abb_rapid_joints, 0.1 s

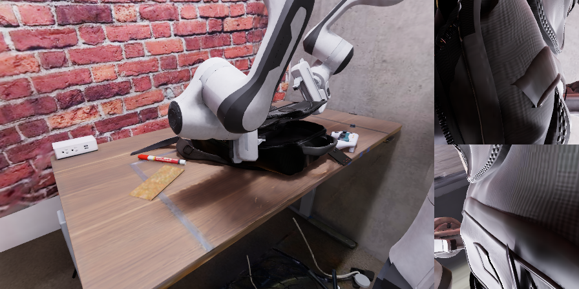R joints 21 17 -15 -129 76 101 14, 459 -18 209, -21 91 -36, -35 -41 -84, 78. L joints -4 24 26 -133 -69 86 95, 433 228 170, -1 -97 -26, 33 -25 91, 64. Camera 36 715 377, 71 -58 -40, -63 -77 0
T_ROB_R: MoveAbsJ [21.0,17.5,-14.7,-129.2,75.7,100.6,14.4], vmax, fine, tool0;
T_ROB_R: g_MoveTo 78.0;
T_ROB_L: MoveAbsJ [-4.5,23.7,26.4,-132.6,-69.3,85.9,94.9], vmax, fine, tool0;
T_ROB_L: g_MoveTo 63.6;

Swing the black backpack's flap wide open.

T_ROB_R: MoveAbsJ [20.9,17.8,-15.0,-128.4,73.6,99.5,17.0], vmax, fine, tool0;
T_ROB_L: MoveAbsJ [-6.1,23.0,24.6,-134.6,-72.7,87.2,95.2], vmax, fine, tool0;
T_ROB_L: g_MoveTo 63.1;
